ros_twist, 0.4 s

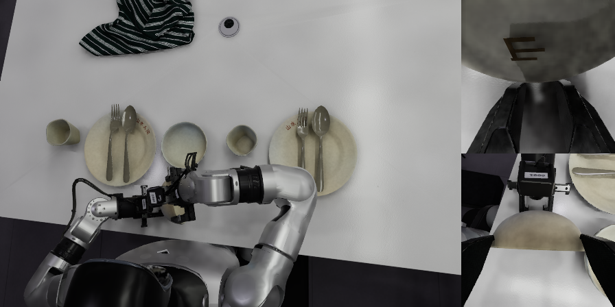R 157 65 112, -13 61 -78, 98 20 0, 78. L 145 97 9, 12 -82 -56, -99 -16 3, 24. Camera 145 -202 850, 15 18 -97, 4 -98 -18

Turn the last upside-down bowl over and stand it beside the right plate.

right_twist: {linear: {x: -0.002, y: 0.017, z: 0.000}, angular: {x: 0.03, y: 0.00, z: 0.00}}
right_gripper: {position: 0.078}
left_twist: {linear: {x: -0.002, y: 0.008, z: 0.000}, angular: {x: 0.00, y: 0.00, z: -0.01}}
left_gripper: {position: 0.024}
